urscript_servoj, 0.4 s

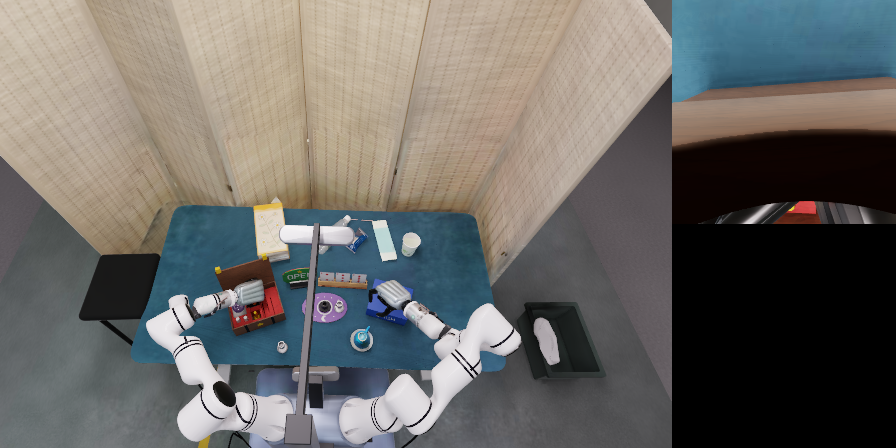R joints 49 -45 -7 -115 -81 53 10, 349 -190 202, -27 65 -70, 89 46 8, 42, tips -25 98 119, -42 131 139, -43 79 93, -54 79 74, -68 84 61. L joints -57 -82 26 -49 106 67 15, 451 270 71, 6 14 -99, 25 -96 -12, 13, tips 28 99 112, 53 112 132, 49 78 87, 63 78 74, 72 83 55. Camera -123 -33 1402, 56 -2 -83, 0 -100 2
servoj([0.8493, -0.7900, -0.1235, -1.9986, -1.4109, 0.9270, 0.1708]) # right
rq_move(149) # right
set_thumb([-0.025, 0.098, 0.119]) # right
set_index([-0.042, 0.131, 0.139]) # right
set_middle([-0.043, 0.079, 0.093]) # right
set_ring([-0.054, 0.079, 0.074]) # right
set_little([-0.068, 0.084, 0.061]) # right
servoj([-0.9907, -1.4294, 0.4575, -0.8482, 1.8479, 1.1749, 0.2564]) # left
rq_move(223) # left
set_thumb([0.028, 0.099, 0.112]) # left
set_index([0.053, 0.112, 0.132]) # left
set_middle([0.049, 0.078, 0.087]) # left
set_ring([0.063, 0.078, 0.074]) # left
set_little([0.072, 0.083, 0.055]) # left

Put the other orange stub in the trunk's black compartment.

rq_move(136) # right
set_thumb([-0.024, 0.099, 0.118]) # right
servoj([-0.9604, -1.4912, 0.4562, -0.7581, 1.8515, 1.1883, 0.2344]) # left
rq_move(255) # left
set_thumb([0.028, 0.099, 0.113]) # left
